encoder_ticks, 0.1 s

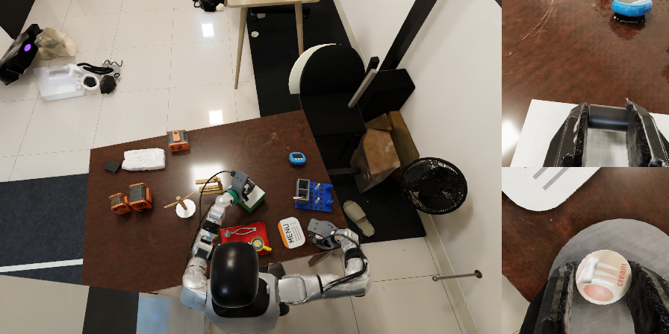R joints -15 -89 43 12 39 -7 44, 209 -307 29, 26 35 -90, 86 -51 5, 35. L joints -56 11 -17 24 -13 39 -22, 421 -31 99, 64 -64 -42, -70 -71 0, 28. Camera -32 -31 1135, 46 0 -89, -3 -100 -1
1875,1039,2534,2188,2489,1974,2550,35,1413,2174,1860,2318,1897,2489,1797,28

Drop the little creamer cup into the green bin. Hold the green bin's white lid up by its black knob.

1875,1038,2534,2187,2489,1975,2549,22,1413,2174,1860,2318,1897,2488,1796,21
